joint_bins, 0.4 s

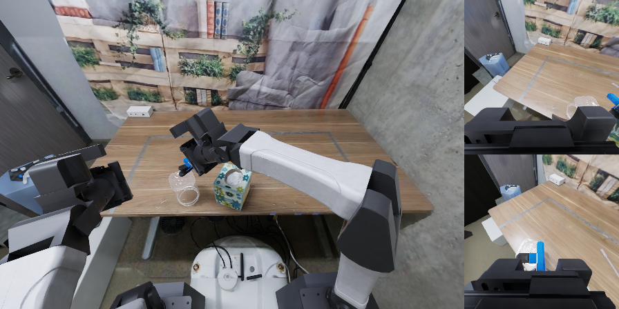R joints 48 109 102 -35 1 3, 337 128 199, 50 54 -67, 72 -69 -2, 20. L joints 18 48 51 -36 -3 -2, 251 341 215, 78 31 -54, 38 -93 1, 44. Camera -16 33 627, 69 -2 -72, -5 -100 -1

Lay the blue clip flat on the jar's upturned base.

133 132 133 125 128 129 43 129 128 128 128 129 128 152
